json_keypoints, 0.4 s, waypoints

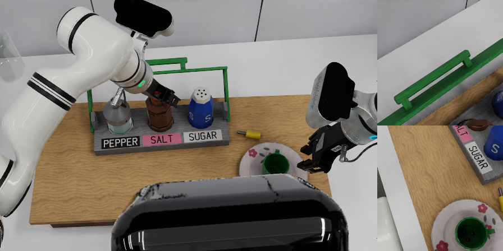R 325 -203 217, 12 32 -94, 93 -36 0, 27. L 471 58 226, 34 -22 -92, -53 -85 0, 24. Camera -26 35 971, 50 -4 -87, -7 -100 0
{"right": {"points": [309.9, -240.9, 330.0, 302.8, -194.0, 217.3, 346.5, -211.0, 217.2]}, "left": {"points": [430.1, 84.4, 336.4, 458.9, 39.8, 226.6, 482.3, 77.0, 226.4]}}

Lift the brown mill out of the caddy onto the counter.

{"right": {"points": [310.2, -240.9, 330.0, 302.6, -193.6, 217.4, 347.1, -211.0, 217.3]}, "left": {"points": [431.5, 84.6, 358.1, 467.2, 49.8, 248.5, 477.9, 66.7, 248.5]}}
